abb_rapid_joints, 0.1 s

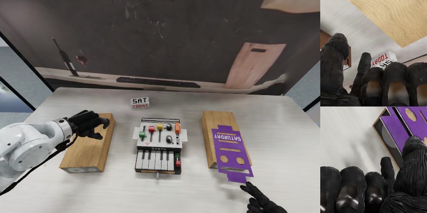R joints -138 -84 114 -123 50 46 -11, 268 -303 82, 96 28 0, 0 0 100, 31, tips -7 -121 184, -11 -168 184, -4 -125 121, 9 -128 111, 20 -126 100. L joints 86 -33 -67 -110 47 -4 -23, 447 229 147, -3 -42 -91, 100 -8 1, 32, tips 0 120 187, -4 168 185, 1 124 124, 13 124 111, 23 124 101. Camera 162 -14 613, 67 1 -74, 1 -100 -1
T_ROB_R: MoveAbsJ [-138.1,-84.1,113.8,-122.8,50.5,46.2,-10.6], vmax, fine, tool0;
T_ROB_R: g_MoveTo 30.7;
T_ROB_R: Set_thumb [-7.4,-120.8,184.4];
T_ROB_R: Set_index [-11.0,-168.0,183.9];
T_ROB_R: Set_middle [-3.8,-125.1,120.8];
T_ROB_R: Set_ring [8.8,-127.5,110.6];
T_ROB_R: Set_little [19.9,-125.6,100.4];
T_ROB_L: MoveAbsJ [85.7,-32.6,-67.0,-109.9,47.4,-4.0,-22.5], vmax, fine, tool0;
T_ROB_L: g_MoveTo 32.0;
T_ROB_L: Set_thumb [0.0,119.5,187.0];
T_ROB_L: Set_index [-3.9,168.2,185.0];
T_ROB_L: Set_middle [1.1,124.5,124.0];
T_ROB_L: Set_ring [12.8,124.4,111.0];
T_ROB_L: Set_little [23.3,123.9,101.3];

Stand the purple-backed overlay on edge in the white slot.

T_ROB_R: MoveAbsJ [-133.8,-85.8,111.6,-122.4,50.5,47.6,-15.5], vmax, fine, tool0;
T_ROB_R: g_MoveTo 29.4;
T_ROB_R: Set_thumb [-6.9,-121.2,184.2];
T_ROB_R: Set_index [-10.6,-167.3,183.7];
T_ROB_L: g_MoveTo 35.3;
T_ROB_L: Set_thumb [0.2,119.6,186.9];
T_ROB_L: Set_index [-3.8,168.0,185.0];
